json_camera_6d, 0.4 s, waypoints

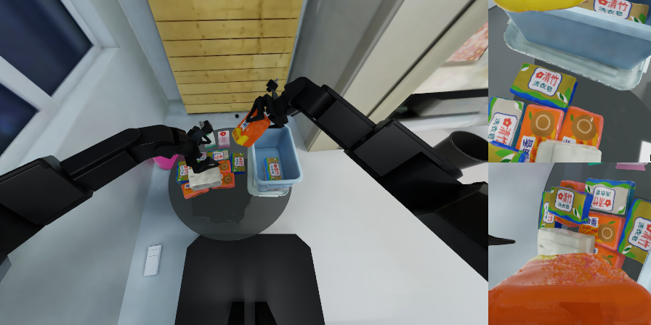R 41 -136 529, -70 31 64, 70 13 70, 70. L -112 -33 539, 61 14 78, 38 81 -45, 99. Base. Camera 691, 0 -51 -86
{"right": {"position": [0.041, -0.136, 0.529], "rotation": [-0.137, -0.941, 0.308, 0.701, 0.128, 0.702], "gripper": 0.070}, "left": {"position": [-0.112, -0.033, 0.539], "rotation": [0.693, -0.570, -0.441, 0.379, 0.809, -0.450], "gripper": 0.099}, "base": [0.000, 0.000, 0.000]}

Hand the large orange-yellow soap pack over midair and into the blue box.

{"right": {"position": [0.085, -0.165, 0.542], "rotation": [-0.080, -0.969, 0.234, 0.942, 0.003, 0.335], "gripper": 0.050}, "left": {"position": [-0.191, 0.013, 0.581], "rotation": [0.920, -0.376, -0.111, 0.280, 0.828, -0.487], "gripper": 0.100}, "base": [0.000, 0.000, 0.000]}
